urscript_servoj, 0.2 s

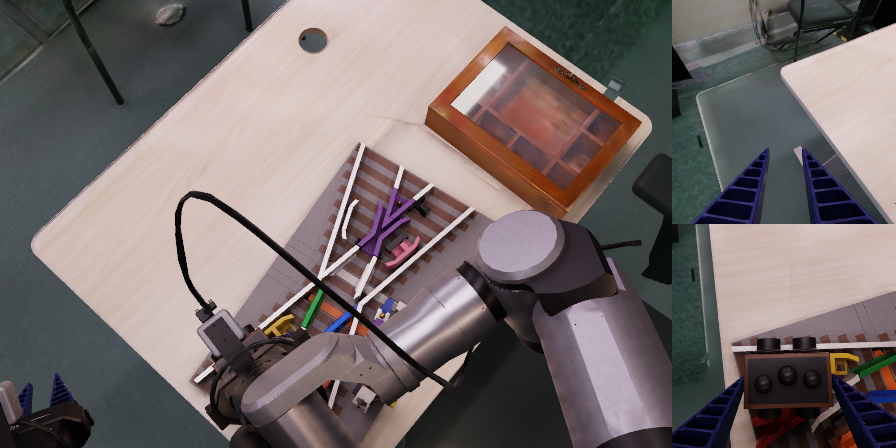R joints -65 -34 84 -113 -27 79 1, 351 -26 72, 50 11 -86, 21 -98 0, 87. L joints -61 69 -98 -119 -14 56 -23, 443 210 115, 81 -13 -58, -16 -99 0, 33. Camera 169 -56 1024, 29 -16 -94, -48 -88 0
servoj([-1.1405, -0.5995, 1.4658, -1.9763, -0.4679, 1.3722, 0.0093]) # right
rq_move(41) # right
servoj([-1.0588, 1.2075, -1.7063, -2.0781, -0.2468, 0.9736, -0.4058]) # left
rq_move(173) # left

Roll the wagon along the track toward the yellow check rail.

servoj([-1.1458, -0.5661, 1.4638, -1.9574, -0.4699, 1.3851, 0.0152]) # right
rq_move(42) # right
rq_move(170) # left
